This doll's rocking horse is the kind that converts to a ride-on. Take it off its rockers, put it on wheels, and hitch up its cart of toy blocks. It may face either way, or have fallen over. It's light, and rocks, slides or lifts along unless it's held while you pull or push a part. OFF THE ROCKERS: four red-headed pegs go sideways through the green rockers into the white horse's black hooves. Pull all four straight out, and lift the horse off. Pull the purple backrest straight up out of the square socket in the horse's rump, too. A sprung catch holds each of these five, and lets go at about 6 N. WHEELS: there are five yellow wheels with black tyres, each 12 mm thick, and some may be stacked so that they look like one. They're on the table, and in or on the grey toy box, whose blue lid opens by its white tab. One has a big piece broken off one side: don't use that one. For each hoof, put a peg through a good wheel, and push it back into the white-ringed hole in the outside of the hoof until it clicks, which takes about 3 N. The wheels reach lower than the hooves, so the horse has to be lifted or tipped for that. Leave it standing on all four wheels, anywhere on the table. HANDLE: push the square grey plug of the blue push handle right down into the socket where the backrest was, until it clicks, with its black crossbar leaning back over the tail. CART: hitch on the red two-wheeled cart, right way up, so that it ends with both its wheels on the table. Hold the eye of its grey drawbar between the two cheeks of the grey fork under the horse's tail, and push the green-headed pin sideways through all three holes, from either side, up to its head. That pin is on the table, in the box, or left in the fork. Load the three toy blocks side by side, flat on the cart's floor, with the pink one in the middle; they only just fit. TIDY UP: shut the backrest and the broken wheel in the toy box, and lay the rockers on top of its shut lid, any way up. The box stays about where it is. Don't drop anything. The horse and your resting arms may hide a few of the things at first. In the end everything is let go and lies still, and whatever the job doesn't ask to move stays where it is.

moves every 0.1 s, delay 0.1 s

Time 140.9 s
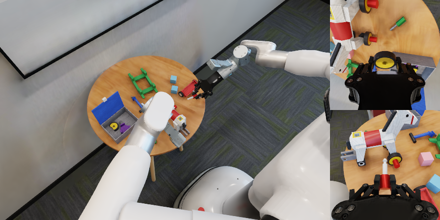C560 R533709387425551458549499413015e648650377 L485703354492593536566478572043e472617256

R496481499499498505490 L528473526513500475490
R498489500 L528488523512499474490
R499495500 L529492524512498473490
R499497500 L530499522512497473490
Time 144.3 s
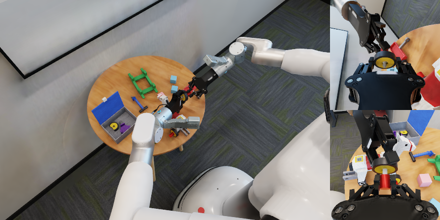C560 R524701383424546455551500414016e644650378 L519700381553535577497410543043e478644257

R497499498
hold
hold
hold
L500500500500500500514
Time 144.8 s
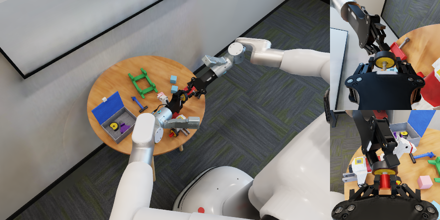C560 R524701382424546455551500414016e644650378 L519700381553535577497410543043e478644257

L500500500500500500512
L500500500500500500510
L500498501
hold
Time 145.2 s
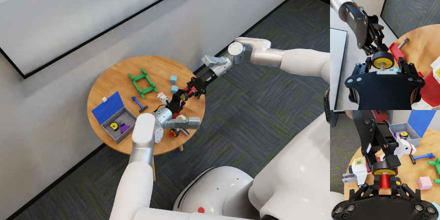C560 R523700382424546455551501414016e644650378 L519701381553536577497410544054e478644256

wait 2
R509504505 L495496494
R517506510 L490493487
R526521502500496498490 L483486479498504505500
R530532491502491497490 L480478476497509510500
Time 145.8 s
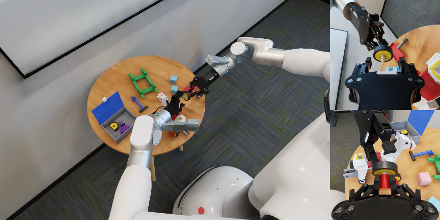C560 R527702384424546454552501415016e645650378 L518699377554537575499411545054e477642254

R529537485502490495490 L478485480496514516500
R526534485501491495490 L479499482494517521500
R519524489501494497490 L480514486494517521500
R513517492501496498490 L483522489495516520500
